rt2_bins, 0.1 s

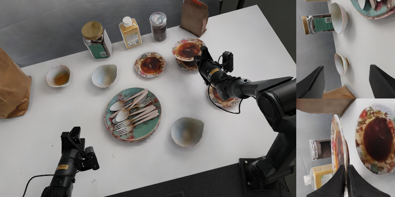R 456 -233 106, 90 14 -41, -41 -5 -91, 2. L 252 252 151, 88 -17 -45, -43 13 -89, 50. Camera -19 -13 838, 44 1 -90, -23 -97 -12

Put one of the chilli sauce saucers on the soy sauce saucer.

0 127 128 124 127 129 128 255 128 128 128 128 128 128 127
